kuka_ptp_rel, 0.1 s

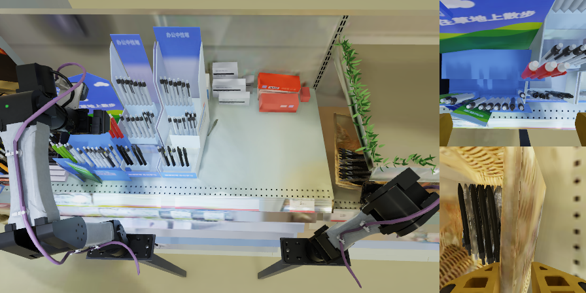R joints -57 100 22 26 -18 50, 219 -546 86, 58 -32 -75, -78 6 -62, 19. L joints 13 77 98 -84 6 11, 274 360 423, 46 1 -89, 1 -100 0, 93. Camera -121 -28 1033, 48 3 -88, 3 -100 -2

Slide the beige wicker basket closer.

R: PTP_REL {A1 -2.39, A2 0.56, A3 0.54, A4 -0.64, A5 2.47, A6 -6.24}
R: GRIP(9.1)
